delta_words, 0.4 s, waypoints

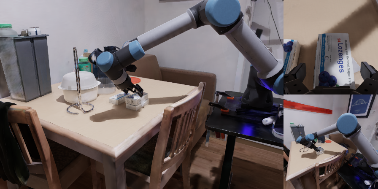R -40 371 1048, 39 71 59, 84 0 -55, 85. Camera 446, 0 34 94, 100 0 0

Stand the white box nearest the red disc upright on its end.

R right 1 down 22 tipaway 0 open 1
